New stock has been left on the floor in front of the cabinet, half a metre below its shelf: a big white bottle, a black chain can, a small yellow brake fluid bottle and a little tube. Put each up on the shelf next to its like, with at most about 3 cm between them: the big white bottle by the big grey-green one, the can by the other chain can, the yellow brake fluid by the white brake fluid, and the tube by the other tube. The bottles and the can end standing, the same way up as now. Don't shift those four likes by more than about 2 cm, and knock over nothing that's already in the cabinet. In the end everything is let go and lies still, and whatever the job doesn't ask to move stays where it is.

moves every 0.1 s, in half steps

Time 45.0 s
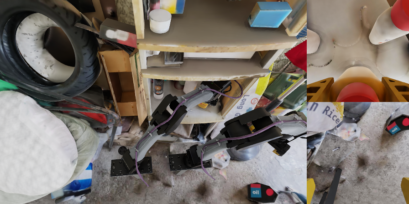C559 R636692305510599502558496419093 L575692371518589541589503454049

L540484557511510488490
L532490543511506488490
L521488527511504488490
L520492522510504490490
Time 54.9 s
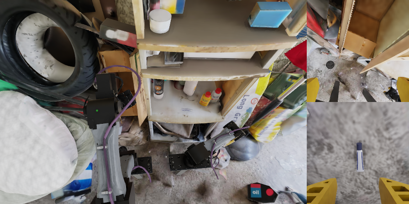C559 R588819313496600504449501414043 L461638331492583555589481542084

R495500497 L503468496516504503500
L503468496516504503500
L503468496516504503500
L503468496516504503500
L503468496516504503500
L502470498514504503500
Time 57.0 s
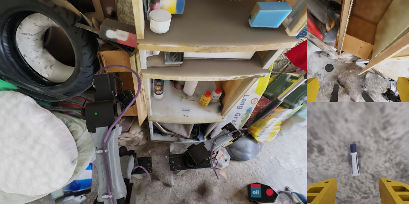C559 R586825312494600503449500414043 L461635331492581558590480539084

R495552503500492502500 L500496500
R497542504500494502500 L500496500
R501536504 L500496500
R503532505 L500496500
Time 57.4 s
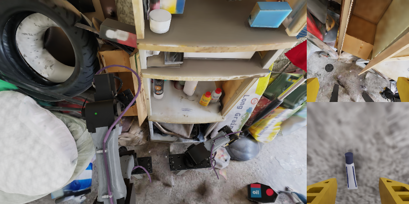C559 R585832311493600502450499413043 L461635331492581559590480539084

R501522504 L500496500
R501518504 L500496502
R505518507
R509520508
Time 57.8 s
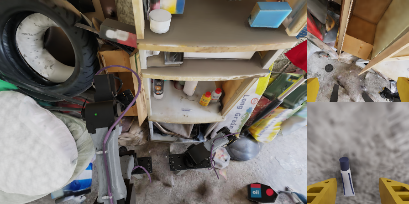C559 R584836311493600502450498413043 L461635331492580559590480539084

R507516507
R511510508503496496500
R516504511503498495500
R515502509503498495500
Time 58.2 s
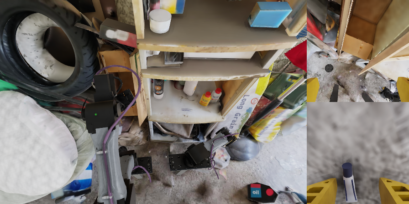C559 R585837311493600502451498413043 L461635331492580559590480539084

R515502509503498495500
R515502509503498495500
R514502511503498495500
R514502511503498495500
R514502511503498495500
R514502511503498495500
R514502511503498495500
R511502508
R507500505
R507500505
R507500505
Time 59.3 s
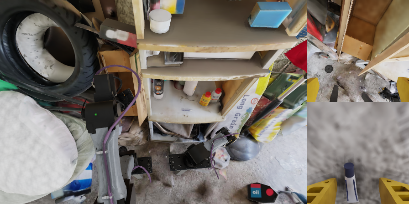C559 R585837312494600503451499413043 L461635331492580560590480539084

R509500506
R507500504
R507500505
R507500505
R507500505
R507500504
R507500504
R507500504
R505500503
R505500503
R504500503
R505500503
R505500503
R505500503502500498465
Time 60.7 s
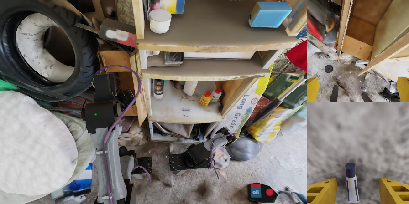C559 R586837312494600503451499413034 L461635331492580560590480539084

R504500503502500498465
R504500503502500498483
R506500501
R506500501
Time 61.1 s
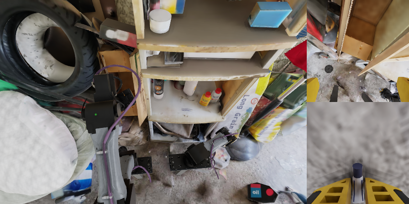C559 R586837312494600503451500413011 L461635331492580560590480539084

R506500501
R522494513503500495504
R538488522505500493500
R535474521505500493500
R531458518504500493500
R522424511503498496500
R516398503502496500500
R520374502502496502500
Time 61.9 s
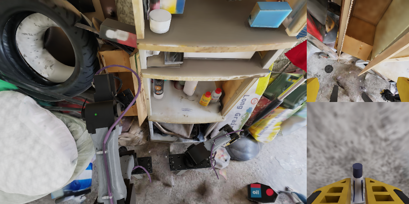C559 R583826310491600501453496412011 L461635331492580560590480539084

R527364505501494504500
R529358508501494504500
R523358509499494506500
R505356503498494510500
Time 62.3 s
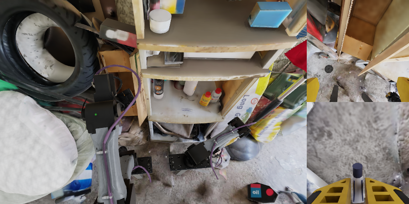C559 R587805312490600501456496410011 L461635331492580560590480539084

R492356498495492513500
R481354494495492515500
R478354496493490515500
R473352495493490515500
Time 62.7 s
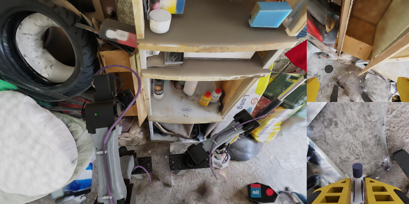C559 R587782312488599499459494409011 L461635331492580560590480539084

R467352493493490515500
R457354489493490515500
R452354484491492515500
R446356485491492515500
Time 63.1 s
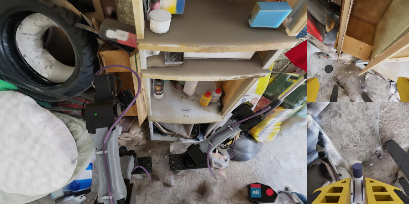C559 R586763314487599499463494407011 L461635331492580560590480539084

R442356484489492514500
R435358487489494514500
R431358486487496514500
R432362493488498510500
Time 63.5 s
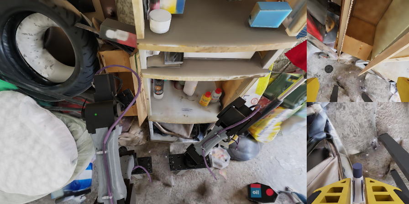C559 R581740316488599498471495405011 L461635331492580560590480539084

R430364494488500510500
R429370500488500508500
R435370509489500504500
R440372525492502500500
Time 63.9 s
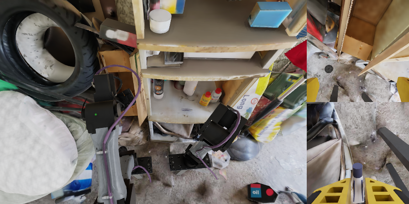C559 R573718323491600499478497402011 L461635331492580560590480539084

R439376531495502497500
R440402533495504497500
R446426536495506497500
R455442540495508497500
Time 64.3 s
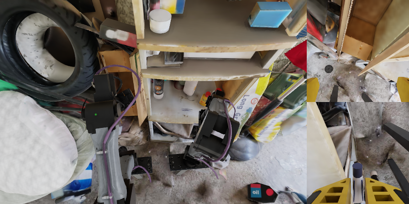C559 R564704333494600501485500401011 L461635331492580560590480539084

R475458526495510495500
R481478535497510493500
R481494545498508491500
R477498565500504490500
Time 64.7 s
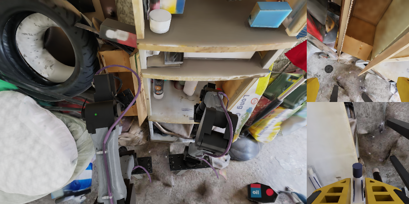C559 R558702340494600499486498401011 L461635331492580560590480539084

R490494559505504487500
R496504558509506487500
R498514553509506487500
R498522553506504489500
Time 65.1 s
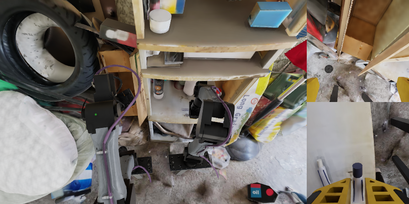C559 R554705347495600498489498401011 L461635331492580560590480539084

R500518553508504489500
R504508550510504490500
R507506536508506489500
R512506523508506491500
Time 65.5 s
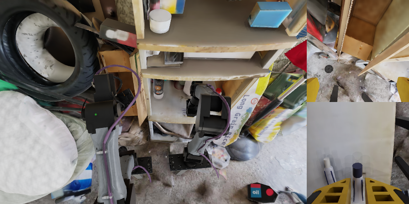C559 R552709351496600499490499401011 L461635331492580560590480539084

R514508513506506491500
R513508509504504493500
R512514500499504494500
R511518494497504493500
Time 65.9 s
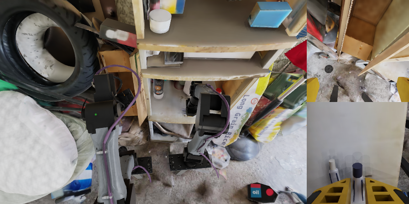C559 R552710353496600500490500401011 L461635331492580560590480539084

R509516494499504494500
R509510494499504494500
R511504496499504494500
R511502496499504494500
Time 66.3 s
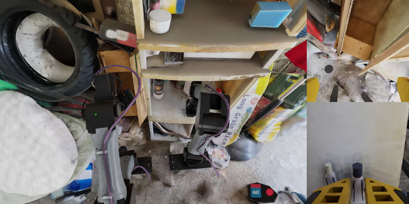C559 R552712353496600500490499401011 L461635331492580560590480539084

R511502496499504494500
R511502496499504494500
R511502496499504494500
R511502496499504494500
R511500496499504494500
R511500496499504494500
R509500496501504496500
R507500497
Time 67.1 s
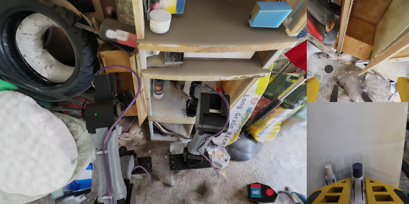C559 R553712352497600500489499401011 L461635331492580560590480539084

R507500497
R506500499
R506498499
R507498497
R507498497
R505500497
R505498497
R505498497
R507498497
R507498497
R507498497
R507498497
R505498497
R504498499
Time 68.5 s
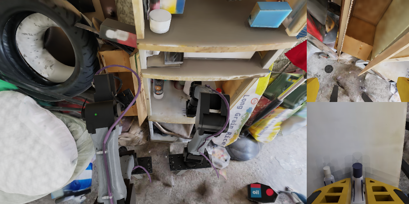C559 R553712352498600499489499401011 L461635331492580560590480539084

R504498499
R504496501
R504496501
R502496500
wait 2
R502498500500502498500
R502498498498502498514
R502498498500502498513
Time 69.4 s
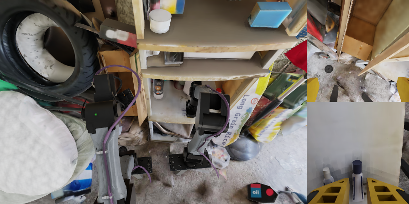C559 R553712352498600499488499401019 L461635331492580560590480539084

R502498500500500498509
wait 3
R499482484494500501500
R496468469485500501500
R499442484492500500500
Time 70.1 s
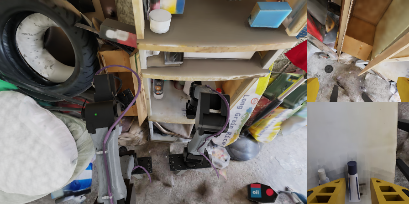C559 R553712351498600497488497401023 L461635331492580560590480539085

R503418505502500498500
R492414509513488496500
R477426493513476495500
R460452476513462495500
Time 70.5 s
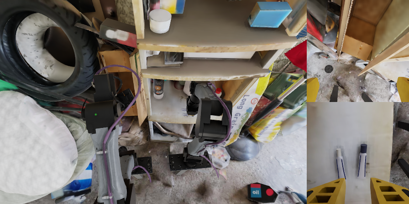C559 R551701353501600505493505400023 L461635331492580560590480539085

R453472472514454493500
R450488465514452493500
R450492476518450491500
R450492486522448492500
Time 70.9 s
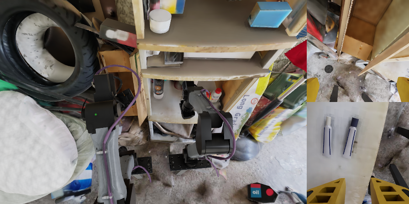C559 R543699346502599510516510402023 L461635331492580560590480539085

R451490492526448493500
R450492494526448493500
R450492496528448493500
R450494496527448495500
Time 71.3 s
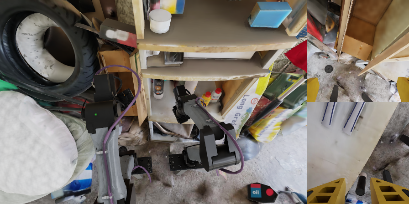C559 R534700342501598519541517411023 L461635331492580560590480539085

R448494496527448495500
R447494498527450495500
R445492499529448496500
R445492499529450496500
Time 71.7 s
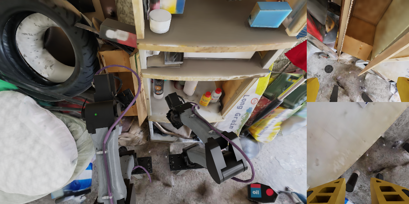C559 R526701338497596528563524426023 L461635331492580560590480539085

R445492497529450496500
R445492497531450498500
R445492497531450498500
R444490497531450500500
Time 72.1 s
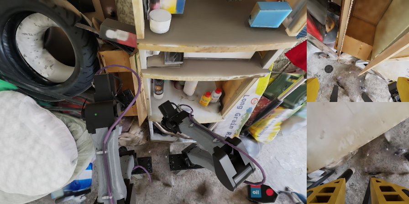C559 R518702334490593536580528447023 L461635331492580560590480539085

R439488498531450500500
R438488496531450500500
R438488496533450500500
R438488494532450502500
